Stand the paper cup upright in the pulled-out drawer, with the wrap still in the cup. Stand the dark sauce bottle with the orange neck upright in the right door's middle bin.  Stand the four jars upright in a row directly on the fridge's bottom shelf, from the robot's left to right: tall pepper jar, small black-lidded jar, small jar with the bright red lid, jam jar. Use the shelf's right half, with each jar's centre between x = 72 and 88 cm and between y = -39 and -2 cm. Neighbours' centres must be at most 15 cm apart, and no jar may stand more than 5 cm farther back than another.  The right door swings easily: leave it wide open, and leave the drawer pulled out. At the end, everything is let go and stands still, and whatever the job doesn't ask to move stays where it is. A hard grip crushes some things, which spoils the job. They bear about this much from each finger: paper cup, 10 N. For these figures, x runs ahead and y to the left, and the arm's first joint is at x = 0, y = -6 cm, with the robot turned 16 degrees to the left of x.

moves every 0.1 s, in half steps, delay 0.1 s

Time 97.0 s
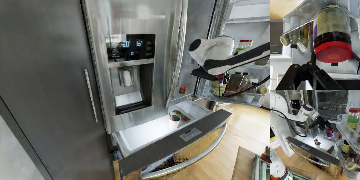C525 R643561432575557534457503590063e637490302

R467526538481458525490
R460532542476448532490
R452536543473440536490
R446538544473436536490
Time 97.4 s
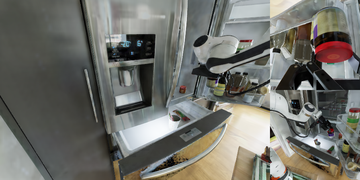C525 R638565440560569542437507577063e639490303

R437544544476432534490
R430550548477430531490
R419560553483428528490
R414568560487426524490
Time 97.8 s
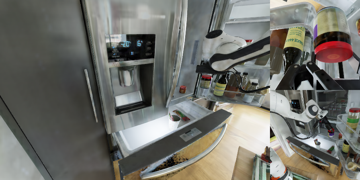C525 R630571447533581548413506549063e640490305

R403580565497424517490
R398586570506424513490
R392594575513428509490
R391596582519430506490
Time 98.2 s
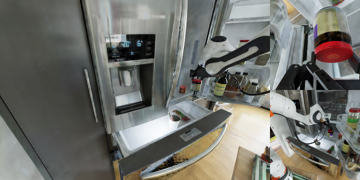C525 R615582456507584555400502509063e637493315

R406588595521444506490
R419578608520456504490
R444560627515476504490
R463546647513490505490
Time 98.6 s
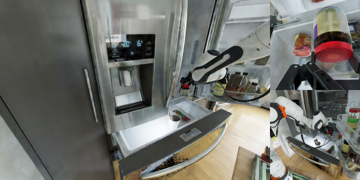C525 R600596467490580559402502480063e630498329

R480532641510498506490
R486526631510504506490
R493524599506506508490
R495524572504506509490
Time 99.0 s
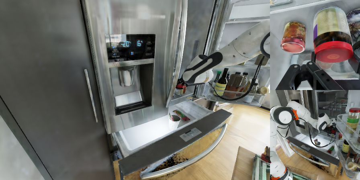C525 R597602484489579561403504477063e627506343

R500524547504506509490
R503522530504506509490
R506512522504508509490
R506502517504508509490
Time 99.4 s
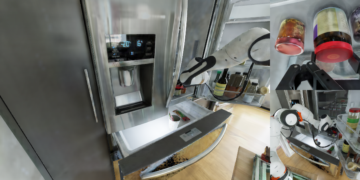C525 R596606488488579560403504476063e626511348

R507498514504508509490
R508498512504508509490
R508498512504508509490
R508498512504508509490
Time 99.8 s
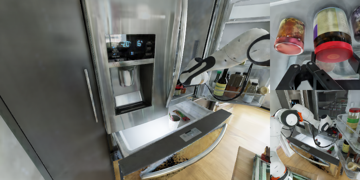C525 R596606488488579561403503477063e625511348

R507498510504506507490
R506498508503504505490
R503498505
hold
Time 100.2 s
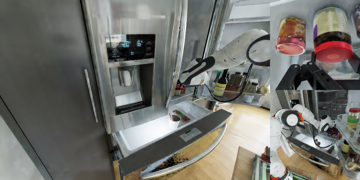C525 R597606489487577562402500480063e626512349

hold
hold
hold
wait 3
R502500499500500500514
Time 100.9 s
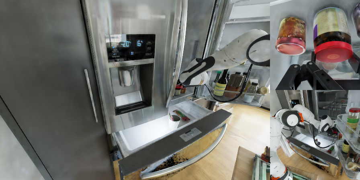C525 R597606490487577562402500480063e626512349

R502500499500500500511
R501500497500500500511
R503502496500500500505
R505492482
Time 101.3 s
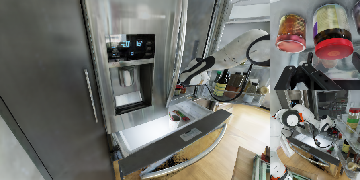C525 R597605490487576563402500480074e626511349

R507480472
R510458453
R514442433496500500500
R522438398492502497500
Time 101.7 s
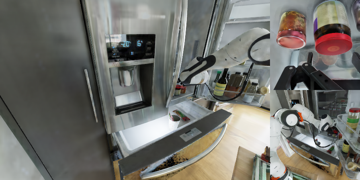C525 R597600490487575564402500480074e627509346

R527442369488502497500
R539448330482504495500
R548450301480508496500
R567440291482514495500
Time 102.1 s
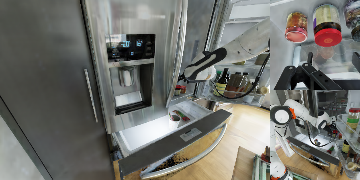C525 R600591478487577563402500480074e630501335

R583428291486520498500
R603410310493528499500
R616398328500532500500
R626390347506536499500
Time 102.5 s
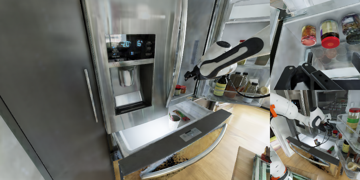C525 R612576454495578562401502490074e638492308

R630388361509538500500
R630388370511540499500
R629390377513540498500
R629390381513542498500
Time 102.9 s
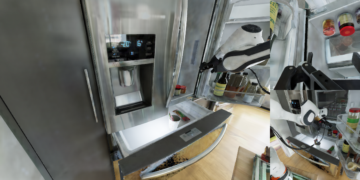C525 R631555440506573568400501507074e644491283

R628390384513542498500
R627390400514540497500
R624392417516538497500
R617402447516532497500
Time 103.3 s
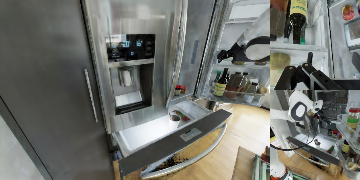C525 R647537429517567572402501522074e644495267

R609410473516528497500
R605416505515524495500
R603416528515522495500
R595424545515518495500
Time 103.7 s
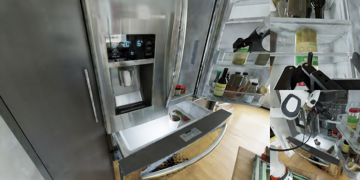C525 R663520425527558577406500533074e642498260

R586430558515514495500
R569450555513512496500
R555466549509510496500
R538484533505508497500
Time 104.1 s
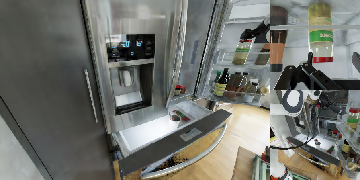C525 R673509431532551580407500537074e641496265

R526494521502508499500
R519500511503506501500
R517504507501506502500
R516506506501506502500
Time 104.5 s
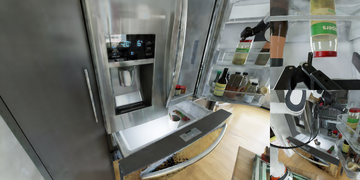C525 R674508433533551580407501537074e641495268

R515508504501506502500
R513508505
R506504504
hold
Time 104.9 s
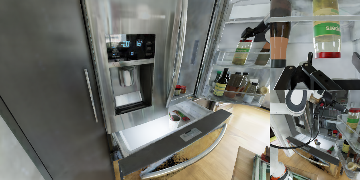C525 R677509434535551579408500540074e641495268

hold
R496498502
R496500500
R496500500
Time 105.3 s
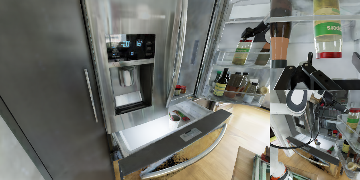C525 R677508434535550579408500540074e641494269

hold
hold
hold
hold
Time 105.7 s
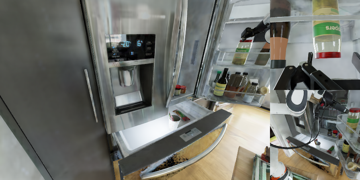C525 R676508434534550579408500540074e641494269

R505508511500500500514
R511516523500500500514
R517526539499500498511
R521530548
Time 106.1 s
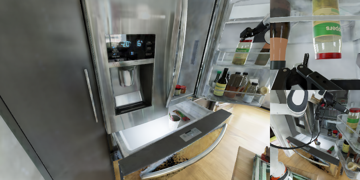C525 R677510436534550579408500540088e642494271

R524532553
R525530555
R526528554
R528526553
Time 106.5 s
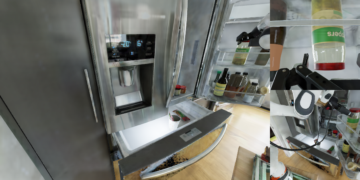C525 R679515443534551579408500539088e643492278

R528522549
R528520544
R523510529
R520504517
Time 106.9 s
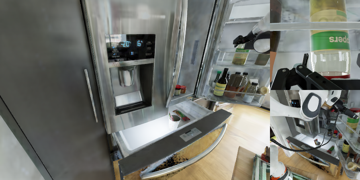C525 R681519449533551579408500539088e643491284

R514498506
R513496500
R513496498
R513496498
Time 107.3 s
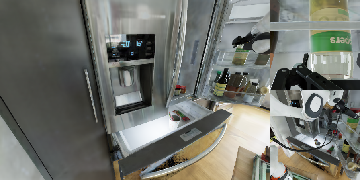C525 R682519450534551579408500539088e643490286

R510498497
R504500500
hold
hold
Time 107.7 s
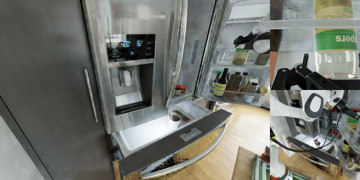C525 R683519450535550579408501540088e643490286

hold
hold
hold
hold
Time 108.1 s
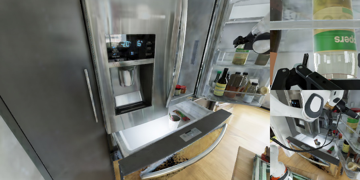C525 R683519450535551579408501540088e643490287

R500498500501500502460
R500498500501500502460
R500498500500500500460
R500498500500500500460
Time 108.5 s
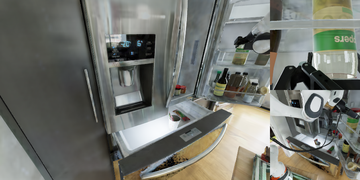C525 R683519450535550579408500540069e643490287

R499500498500500500460
R499498498500500500460
R500486496504500498460
R498474492508500498490
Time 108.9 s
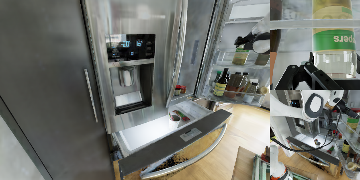C525 R683519450535550579408500540069e642490287

R494462483515506495490
R492450475523512493490
R484434459536522491490
R479422443546528489490
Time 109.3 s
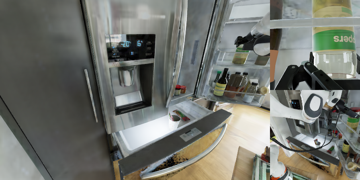C525 R683516450540544580411499545069e637491286

R477414429552532488490
R480430436541526489490
R480426427543530488490
R480418423544530490490
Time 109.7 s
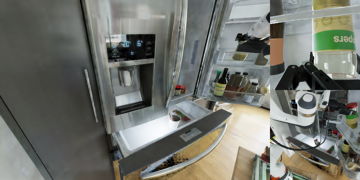C525 R681509444553525581418491557069e622493285

R478404415548532490490
R475400408547532491490
R471400403544530490490
R461412388527524491490
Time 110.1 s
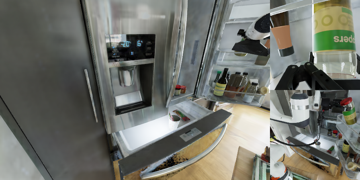C525 R677500437563509577426479564069e606499281

R455420375513518494490
R452432370502512499490
R450442371494508501490
R464458391494506501490
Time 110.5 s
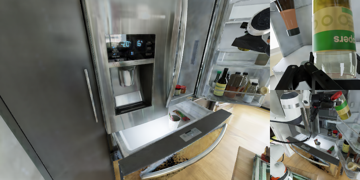C525 R670492423568506573429478567069e602505268

R474468410494504501490
R489478436
R499480456
R502482468
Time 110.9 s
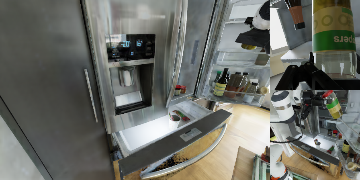C525 R667490415568508573430479568069e606508258

R503480474
R504478476
R501476475
R500478478
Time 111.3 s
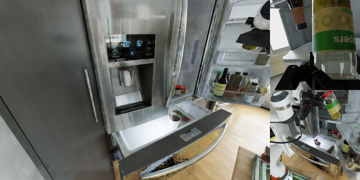C525 R667490415569508572431479569069e606509257

R497484484
R498492492
R499498498
R502504504
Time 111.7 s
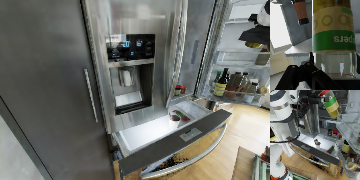C525 R667487412569507572431479569069e606510254

R502506504
R502504504
R500502504
R500500504
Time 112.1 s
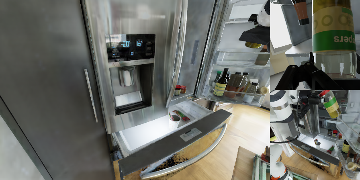C525 R667488412569508572431479569069e606510254

R500500504
R500500504
R484510508496494497490
R468520511494488496490
R435540518488476490490
R407558523485466487490
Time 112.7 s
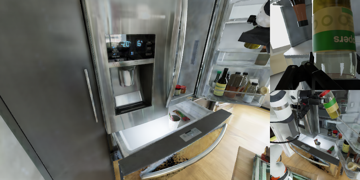C525 R664490413567509574428482567069e608510253

R377582531480452483490
R358598534477446480490
R350612535473442482490
R350622540470440484490
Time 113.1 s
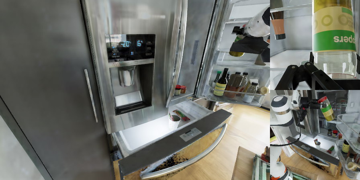C525 R644503418548514587413495549069e614509251

R357630545468442489490
R364636553468442493490
R373644560466444499490
R378648564466446503490
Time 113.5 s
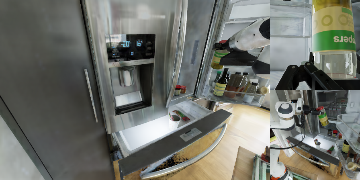C525 R623523424524528593403504523069e622504255

R379652566465446506490
R377652567465446506490
R372646567471442505490
R365640570476436505490
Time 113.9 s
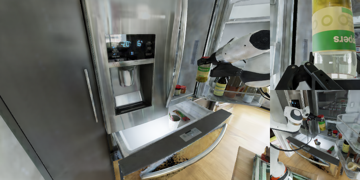C525 R606548432500545589400504497069e628495273

R361634570483430506490
R360630568487426506490
R361618566495424509490
R359606562500424513490
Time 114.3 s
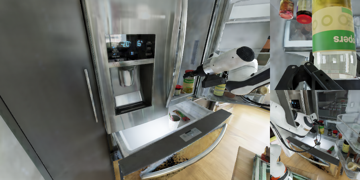C525 R588571439471554579407505463069e630492300

R369584569503434516490
R380568574506446517490
R395548587506462517490
R401538593505474515490
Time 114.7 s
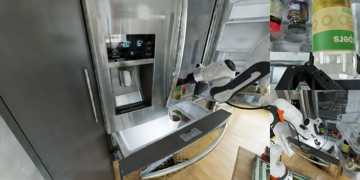C525 R573586448450555567421503439069e642497327

R405530597504484513490
R409528600503492510490
R418526591504496509490
R425522583504498507490
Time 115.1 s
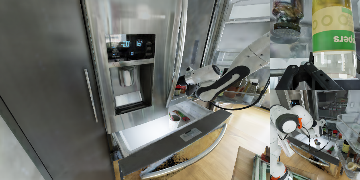C525 R563593461445553564425501434069e646507345

R440518560504498507490
R456514542503498505490
R470510526503498505490
R478510515
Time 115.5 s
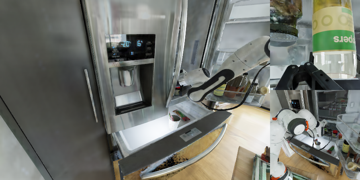C525 R558599469444552564425501433069e643514353

R481500507
R482496500
R482496495
R483496493
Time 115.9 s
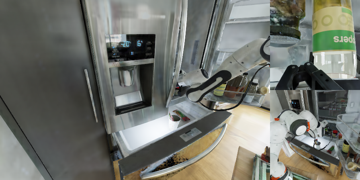C525 R557599470444552564425501434069e643516355

R483496493
R483496493
R485496492
R488496493
R493496495
